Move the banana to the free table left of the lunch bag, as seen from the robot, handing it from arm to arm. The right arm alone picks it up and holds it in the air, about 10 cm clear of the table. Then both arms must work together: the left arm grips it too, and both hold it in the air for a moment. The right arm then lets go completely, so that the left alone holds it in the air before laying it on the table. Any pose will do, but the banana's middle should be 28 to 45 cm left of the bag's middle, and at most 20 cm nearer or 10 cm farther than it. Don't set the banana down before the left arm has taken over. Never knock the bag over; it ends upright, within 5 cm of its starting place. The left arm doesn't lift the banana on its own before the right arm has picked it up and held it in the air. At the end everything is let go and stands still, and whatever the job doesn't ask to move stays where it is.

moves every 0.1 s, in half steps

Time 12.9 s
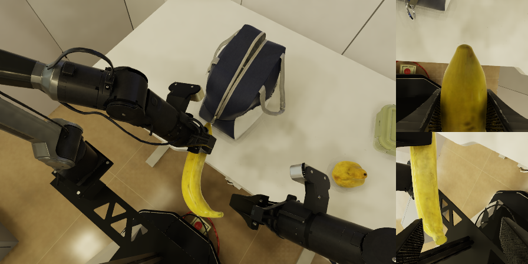C566 R523621268439569540574567497069 L502628300549587499578456455033

R514492489 L417522550501494527500
R509498493 L421526554501494527500
R508500497 L423528555499496528500
R506502498 L429528558499498528500
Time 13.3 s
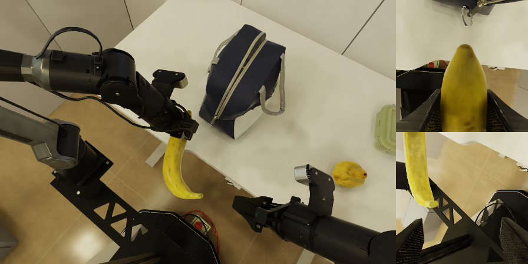C566 R524620267439569540574567497069 L491631309537593501585467458033

R506502498 L431526561498500530500
R506504498 L439524565497502528500
R506504498 L446524568495504527500
R503502498 L457520572494506522500
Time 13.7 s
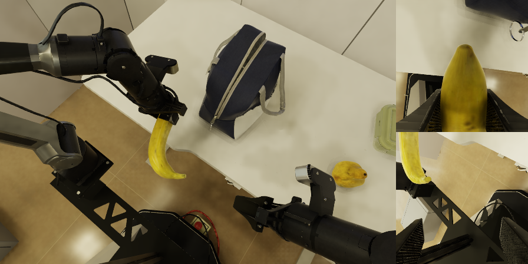C566 R524620267440569540574567496069 L482635321524597500588479458033

L461518574493508521500
L465516576492508516500
L468514576493508513500
L468514576494508512500
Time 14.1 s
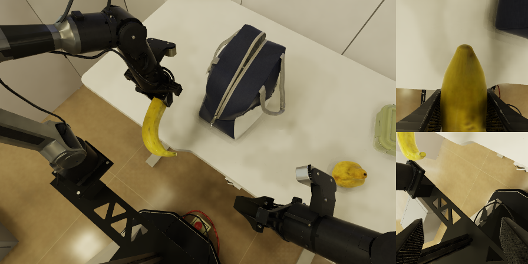C566 R524620267440569540574567496069 L478637334516599497588484455033

L468514576493506511500
L467516574495506509500
L465516573495506509500
L464516571496508508500
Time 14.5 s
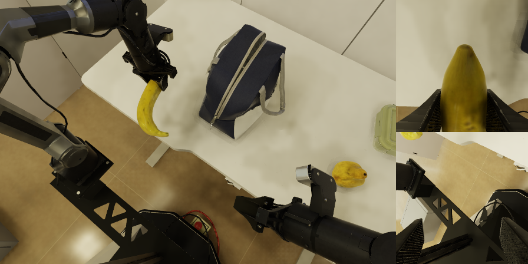C566 R524620267440569540574567496069 L473639348513599495587487453033

L463516572496508508500
L459518570496508508500
L456520570496508508500
L453522570497508510500
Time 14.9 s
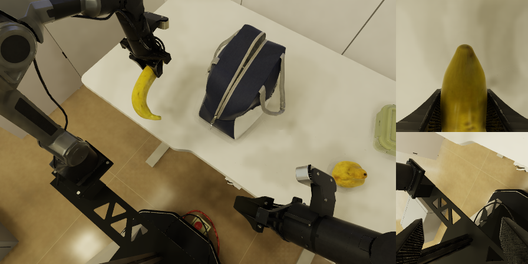C566 R524620267440569540574567496069 L469642360511599494586488450033

L450522569497508510500
L446524568497506510500
L445524566497506510500
L442528563499508511500
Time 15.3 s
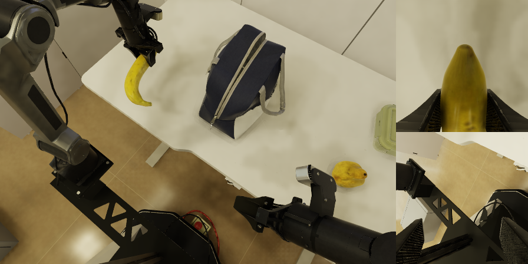C566 R524620267440569540574567496069 L462646373508600494585491448033

L441528561499508511500
L440532557499508511500
L440534557499506511500
L441540554499506511500
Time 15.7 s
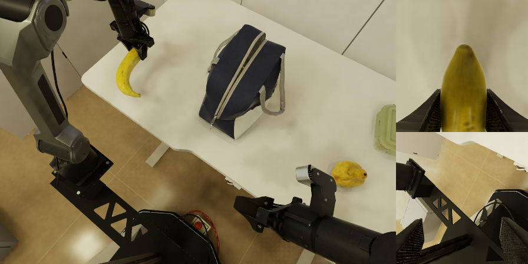C566 R524620267440569540574567496069 L454651383503600494583494445033

L439544552499508511500
L445548540497506510500
L454550529497506510500
L468542515496504508500
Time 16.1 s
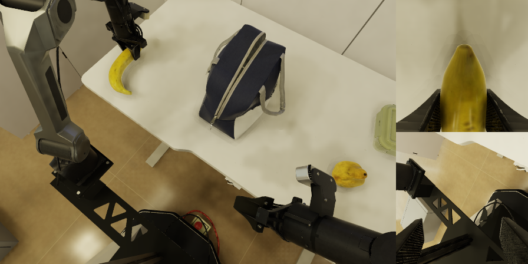C566 R524620267440569540574567496069 L446659388499600491582496442033

L478534504497502505500
L486522501
L487516500
L490512497500500503537
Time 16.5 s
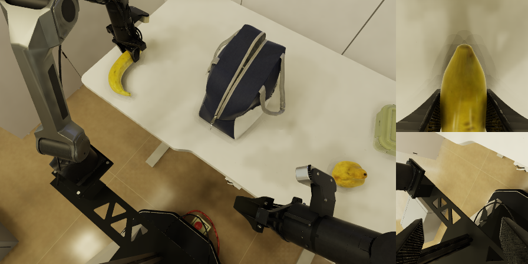C566 R524620267440569540574567496069 L445662389498600491581496442039

L489510496498500504537
L489506493498500504525
L489502493498500504506
L491472495500500503500
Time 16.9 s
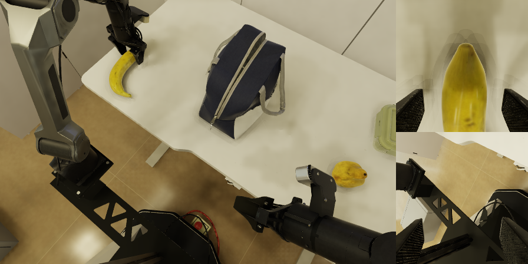C566 R524620267440569540574567496069 L445662390498600492581497442069

L492448496501500502500
L493440498503500500500
L493436498506500498500
L491444495506498495500
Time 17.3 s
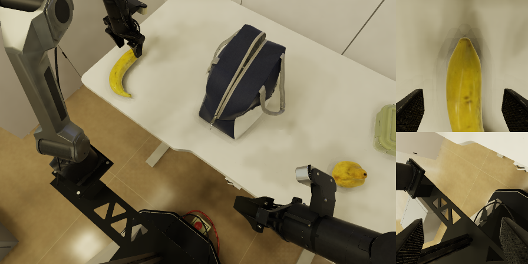C566 R524620267440569540574567496069 L445655391499600495581498441069

L491452495506498495500
L493458495506498495500
L495466494
L497472492502498496500
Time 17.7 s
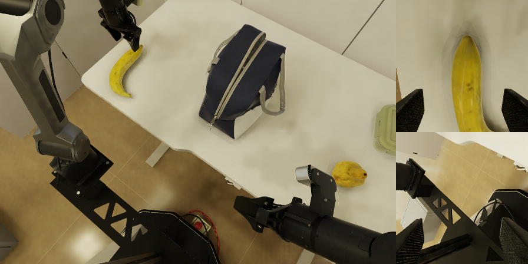C566 R524620267440569540574567496069 L445648391501600500581499441069

L497476492502498496500
L497476492
L497476492502498496500
L497478492
